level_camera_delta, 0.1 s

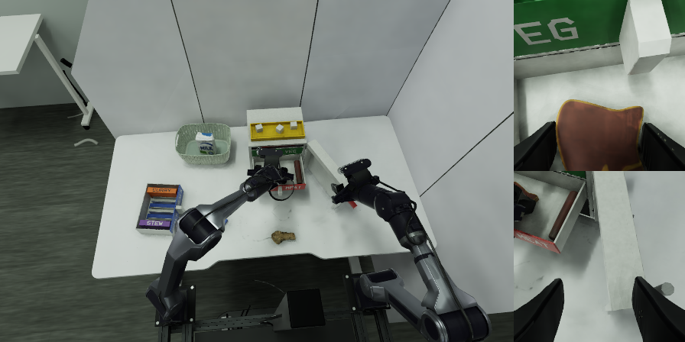R 243 806 396, -28 74 61, 91 0 42, 51. L 32 930 501, 5 85 52, 99 1 -12, 62. Camera 1038, -2 88 48, 100 2 0

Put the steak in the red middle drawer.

R500500500500500500499 L502490504503500498459
